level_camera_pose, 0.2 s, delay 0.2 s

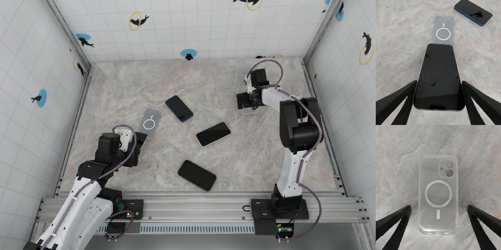R 236 917 632, -5 88 46, 99 -1 13, 93. L -271 853 373, 13 78 62, 98 0 -20, 71. Camera 951, -4 87 49, 100 5 0
R559729408495588546599499513093 L432713343513578562598500480071

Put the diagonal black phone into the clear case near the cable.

R550715412489577563598499519093 L437711358518570569598496479031
